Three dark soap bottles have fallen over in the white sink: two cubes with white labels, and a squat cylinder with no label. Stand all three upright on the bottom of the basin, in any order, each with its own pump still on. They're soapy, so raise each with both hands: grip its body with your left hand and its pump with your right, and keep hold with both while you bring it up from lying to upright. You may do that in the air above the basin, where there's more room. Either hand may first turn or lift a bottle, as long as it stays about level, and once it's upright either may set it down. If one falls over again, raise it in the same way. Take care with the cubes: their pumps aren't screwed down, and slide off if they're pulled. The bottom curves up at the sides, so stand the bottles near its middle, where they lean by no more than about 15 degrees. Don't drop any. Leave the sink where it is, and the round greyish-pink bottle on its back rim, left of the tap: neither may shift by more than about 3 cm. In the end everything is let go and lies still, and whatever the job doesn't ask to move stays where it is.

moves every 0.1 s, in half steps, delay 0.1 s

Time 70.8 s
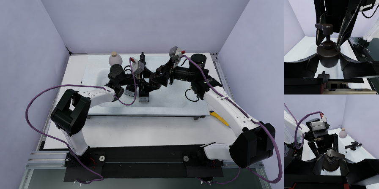C561 R515640357408513536537506593048 L521654355599487501501496400068

R494510518497508505500 L493500511
R494510518497508505500 L492498509
R497510518497508503500 L494498508
R500510518496508501500 L495496507
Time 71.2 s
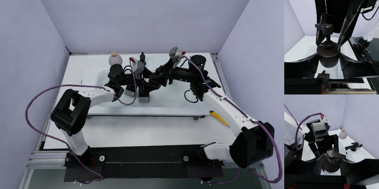C561 R515640357408511537537507593048 L521654355599487502501495400068

R501508517496508501500 L498494504
R503508519496508501500 L498494504
R503508519496508501500 L498494504
R503508519497506500500 L498494501
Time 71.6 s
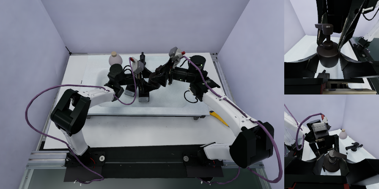C561 R514641357408510537537508592048 L521655356599488503502495400068

R503506513 L500494500
R503504510 L500492497
R504502507 L502490496
R504502505 L500490494
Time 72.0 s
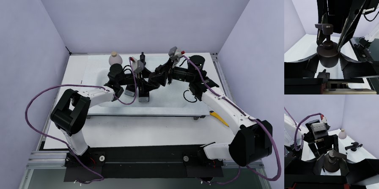C561 R514641358408510538538508592048 L520655357599488505504494400068

R504502505 L500490494
R503502503 L500490494
L500490494
L500490494
R508506501499502498500 L500490494
R516512500497502497500 L500490494
R514512498 L500490494
R512512498 L500490494
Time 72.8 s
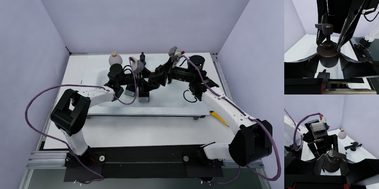C561 R514641359408510538539508592048 L520655357599488505504494400068

R509512495 L500492494
R509512495 L502492496
R507512496 L500492497
R507512496 L500492497
R507512496 L499492498
R507512496 L500492497
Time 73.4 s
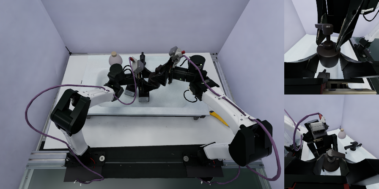C561 R515641359408510538539509592048 L520655356599488504504494400068

R506512498 L500492497
R505510496 L499492498
R503510497 L500494500
R502510499 L498494501
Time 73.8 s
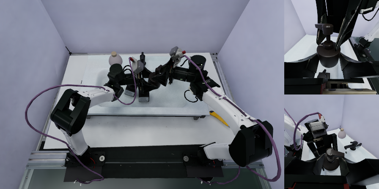C561 R515641358408511538539509592048 L520655356599488504503495400068

R500510500 L500494500
R501508502 L498496501
R501508502 L500496500
R501508502 L501494502
R501508502 L501494502
R501506502 L500494503
R501506502 L500494503
R501506502 L500494503
R501508502 L500494503
R501506502 L500494503
R501506502 L501494502
R501510502 L500494500
R501512502 L500494500
R501512502499500498469 L500496503
R500514503497500497469 L500496503
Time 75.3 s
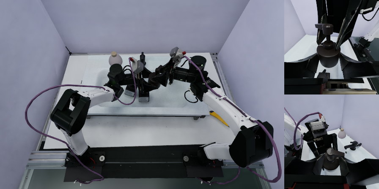C561 R516641358408510538539508592042 L520655356599488504503495400068

R500516503496502498480 L500496500
R498516501496500498492 L499496498
R498516501496500498492 L500496497
R498516501495500497492 L500496497
R497514503 L500498497499502498525
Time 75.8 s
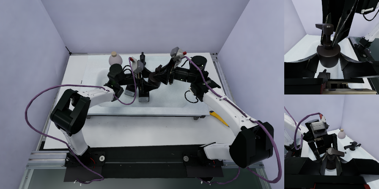C561 R516641358408510538539507592026 L520655357599488504504495400068

R497510503496500498490 L497502497497502500525
R497508503 L478506492500504500520
R492456506515498508490 L462562495483508511500
R488404510533496514490 L438630507465508524500
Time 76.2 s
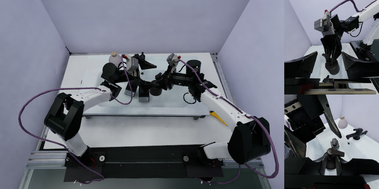C561 R517656357411524538543520588026 L518637353597474500503514401091

R485386513541494518490 L418668517452504533500
R499406530538502508490 L415674527440496534500
R516426547536508499490 L426656530435488531500
R526450572538512486490 L458642525437492527500
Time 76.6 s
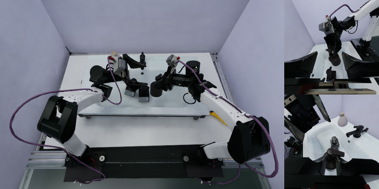C561 R518658357412527539544519588026 L504637354597475502506517402091

R532468594540510477490 L484648521437496527500
R510488599543496477490 L501660523434500527500
R489502593543482480490 L506668526432502528500
R471512571541468489490 L506668526432502528500
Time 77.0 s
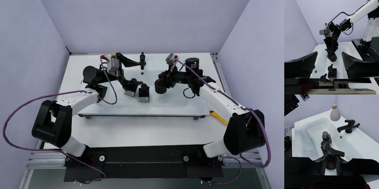C561 R524666366418538543549509586026 L500635354597474504509519402091

R459516557536460499490 L506666526434502527500
R450518540529452507490 L505658527437500527500
R443518529526446512490 L505638527444500523500
R446502532526456515490 L505604522453500519500
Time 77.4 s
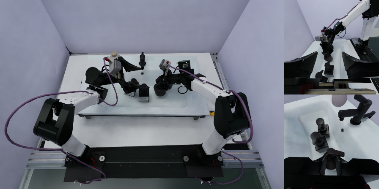C561 R522684371417547530537507592026 L500644354598480506508507401091

R451490538528466518490 L504572515466500513500
R466494534523482515490 L504548507475500511500
R473504530519490510490 L501530502482500507500
R481502527516496507490 L500518500488500505500
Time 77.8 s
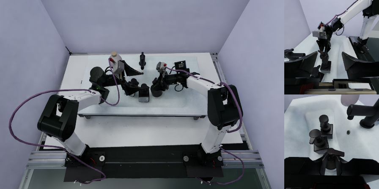C561 R518688372411542519523505597026 L500653356599486509508495400091

R485500526512498505490 L500512500493500504500
R488498523511500504490 L500508500
R487498522511500504490
R488498523511500504490
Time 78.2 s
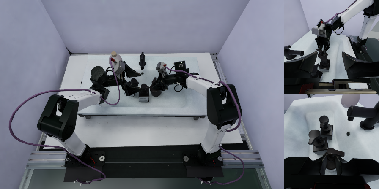C561 R517688373410540518522504598026 L500655356599488509508490401091

R488498523510500502490
R490498522510500502490 L502496499
R493496516508500501490 L502496499
R497496515507502499490 L500496500
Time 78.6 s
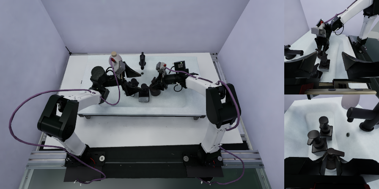C561 R516688374409538518521503598026 L500656356599489510508490401091

R497496513507502499490 L502496499
R499496511
R499496511 L502496499
R501496510
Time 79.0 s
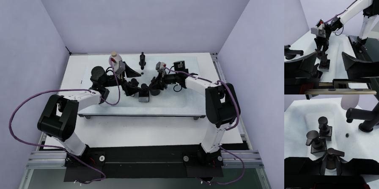C561 R516688374409538518521502598026 L500656356599489510508490401091

R501496507
R501496507
R501496507
R501496504
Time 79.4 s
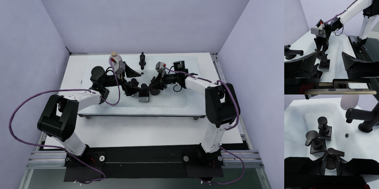C561 R516688375409538519521501598026 L500656356599489510508490401091

R501496504
R501496504
R501496504
R500496503
R500496503
R500496503
R500496503
R500496503
R501496502
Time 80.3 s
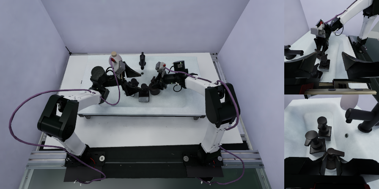C561 R516688375410538520521500598026 L500656356599489509508490401091

R500496500
R500496500
R499496498
R499504498
R499512496497500500490
R500518494494500500490
R502522493493500498490
R505522493493500498537
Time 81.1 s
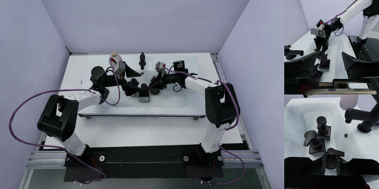C561 R516688376410538520522499598026 L500656356599488509508491401091

R505520493493500498537
R504518489492500499527
R502518480488498502500
R507510474486496502500
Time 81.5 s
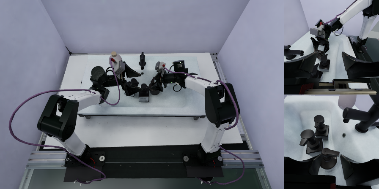C561 R516689377411539523523496597062 L500656356599488509508491401091

R513502468484494503500
R521492466485494504500
R529484466485494504500
R539472459484496503500
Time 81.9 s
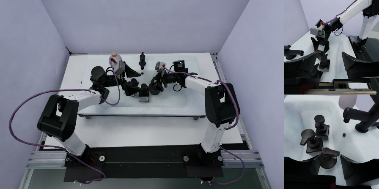C561 R517688377411540522522496597062 L500655356599488510508491401091

R546460456484496503500
R550444448481494505500
R549428440479492510500
R549406430478490514500
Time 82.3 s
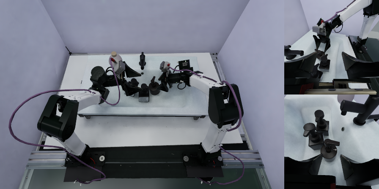C561 R525688376413544522524499597062 L500655357599488510509491401091

R546390417475488521500
R552382422489486517500
R558380433500484513500
R549386456504490515500
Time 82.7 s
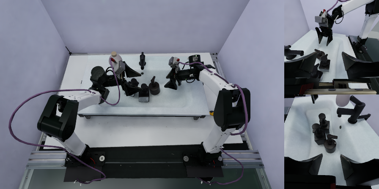C561 R536677373413545521524501597062 L500655356599488510509491401091

R537394472503496516500
R511422467495496519500
R493442461491494521500
R482454457491492521500
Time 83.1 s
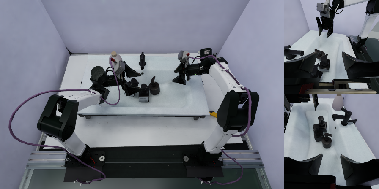C561 R545668375415546525525494597062 L500655356599488510509491401091

R478456458491492521500
R479456463492492522500
R479454463492494522500
R480456467494494521500
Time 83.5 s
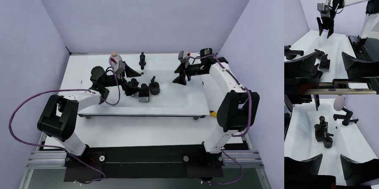C561 R544668373414546523524497597062 L500655356599488510509491401091

R484462474496494517500
R487478482496496514500
R492494491493498511500
R496502498495500507500
